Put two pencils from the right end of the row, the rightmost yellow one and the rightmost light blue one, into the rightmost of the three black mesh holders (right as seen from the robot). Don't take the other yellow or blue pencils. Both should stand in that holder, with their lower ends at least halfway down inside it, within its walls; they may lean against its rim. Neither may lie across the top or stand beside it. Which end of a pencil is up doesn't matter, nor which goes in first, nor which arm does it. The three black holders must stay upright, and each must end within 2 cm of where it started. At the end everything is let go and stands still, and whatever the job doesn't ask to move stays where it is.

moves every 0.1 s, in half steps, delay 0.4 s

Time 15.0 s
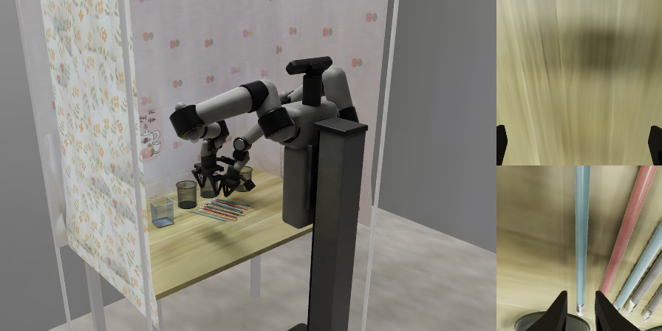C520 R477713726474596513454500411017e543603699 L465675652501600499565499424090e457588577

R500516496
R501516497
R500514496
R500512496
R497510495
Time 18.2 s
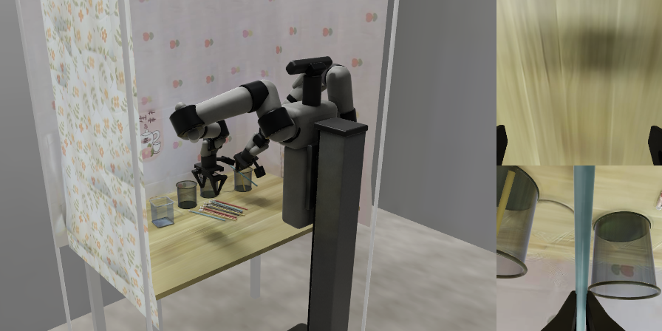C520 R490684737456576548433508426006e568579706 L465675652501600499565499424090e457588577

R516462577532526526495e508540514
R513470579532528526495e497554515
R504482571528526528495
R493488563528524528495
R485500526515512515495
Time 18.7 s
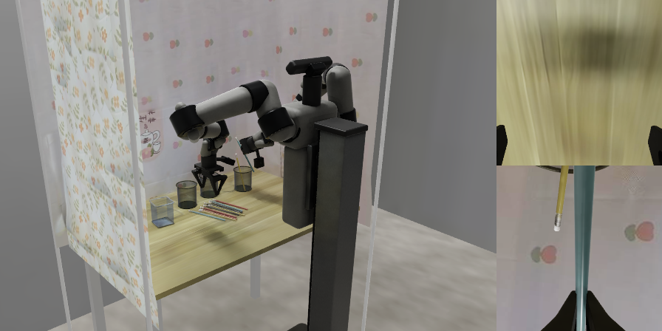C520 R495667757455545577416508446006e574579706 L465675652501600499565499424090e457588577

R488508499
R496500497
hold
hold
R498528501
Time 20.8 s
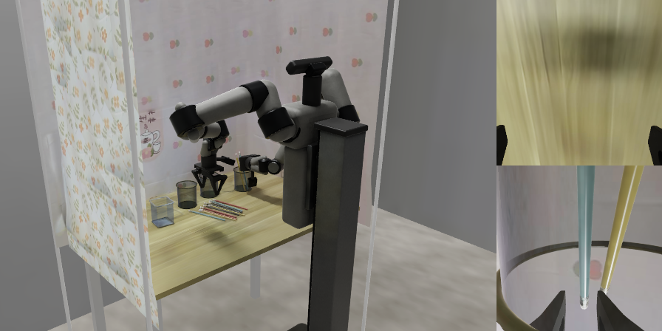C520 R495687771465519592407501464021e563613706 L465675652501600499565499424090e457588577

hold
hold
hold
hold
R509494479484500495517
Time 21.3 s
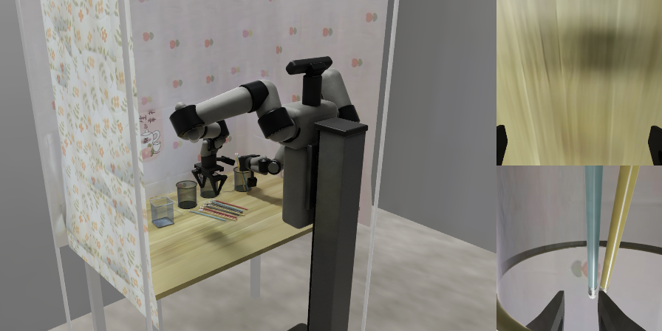C520 R495687771464519591407501463021e564611707 L465675652501600499565499424090e457588577

R519486456467500488517
R527466452460500485527
R538458461461502482520
R539456459460502480528
R534454453461502482520
R528448455463502486527
R529450457463502486518
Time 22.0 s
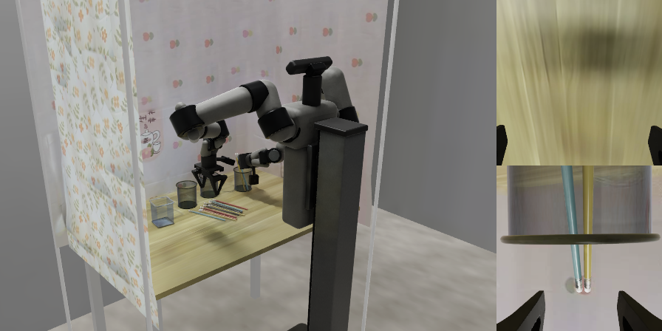C520 R498684759467547582407499463054e571597709 L465675652501600499565499424090e457588577

R523468479479502491509
R509484500
R507502501
R506502499
R506502499
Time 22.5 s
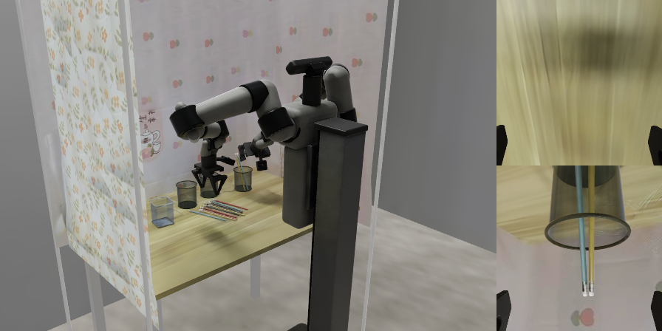C520 R504675748475574563407500463089e581579707 L465675652501600499565499424090e457588577

R506502499
R505502502
R504500503
hold
hold
hold
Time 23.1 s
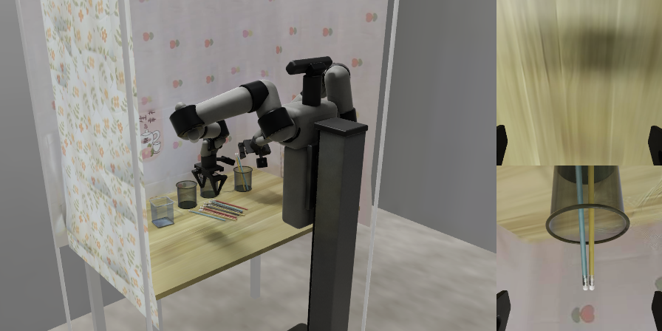C520 R504674748475574563407500463089e582578707 L465675652501600499565499424090e457588577

hold
hold
hold
hold
hold
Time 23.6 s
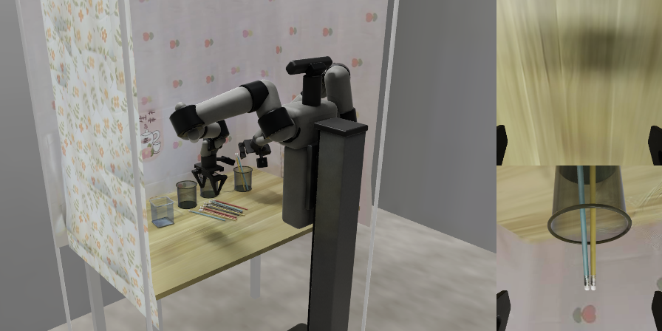C520 R504674748475574563407499464089e582577707 L465675652501600499565499424090e457588577

hold
hold
hold
hold
hold
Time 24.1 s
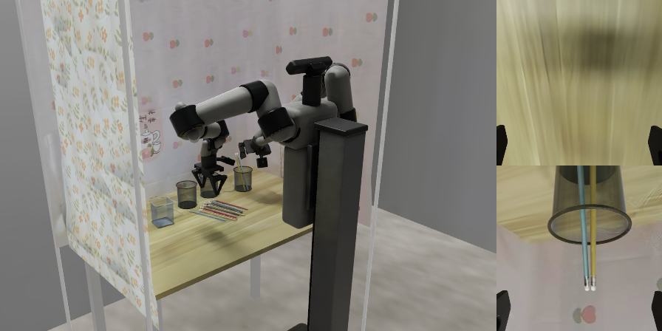C520 R504674748475574563407500463089e582577707 L465675652501600499565499424090e457588577

done
